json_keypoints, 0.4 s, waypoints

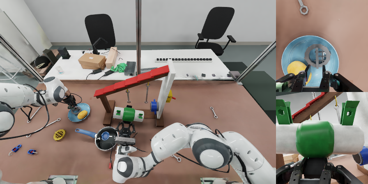R 403 82 204, 98 -8 16, -5 -97 -22, 41. L 580 576 90, 1 -2 -100, 97 25 1, 30. Camera 69 1 930, 63 0 -78, 0 -100 0
{"right": {"points": [285.2, 92.0, 185.2, 404.8, 111.3, 210.8, 401.8, 52.4, 197.4]}, "left": {"points": [578.8, 578.3, 209.8, 604.7, 581.9, 90.0, 555.9, 569.2, 89.7]}}

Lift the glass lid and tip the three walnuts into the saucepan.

{"right": {"points": [285.1, 92.0, 185.2, 403.7, 92.2, 206.3, 402.7, 71.5, 201.6]}, "left": {"points": [522.7, 521.2, 237.7, 553.5, 528.0, 117.6, 490.5, 514.1, 117.9]}}
